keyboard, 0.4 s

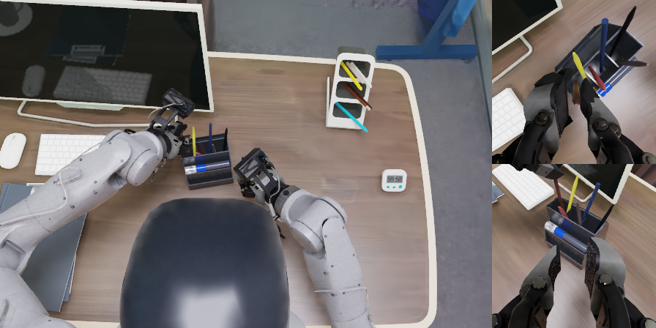R -16 1003 381, -66 37 65, 70 0 71, 25. L -157 1031 472, 32 78 54, 82 6 -57, 7. Camera 1263, 0 93 36, 100 0 0

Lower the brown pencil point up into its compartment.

L> f41 w3 x7
